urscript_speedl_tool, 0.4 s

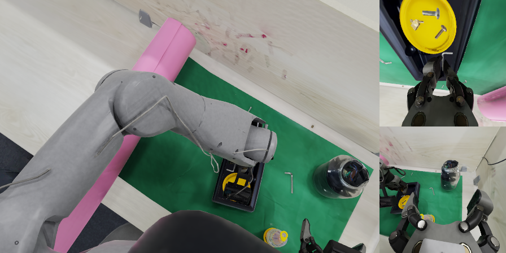R 325 821 -9, 38 29 88, 91 2 -41, 121. L 135 993 178, 0 100 0, -96 1 27, 2. Camera 1019, 0 96 27, 100 0 0

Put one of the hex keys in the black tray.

speedl(in_tool([0.000, 0.000, 0.000, 0.00, 0.00, 0.00]), a=5) # right
rq_move(0) # right
speedl(in_tool([0.001, 0.007, 0.012, -0.01, 0.00, 0.01]), a=5) # left
rq_move(225) # left
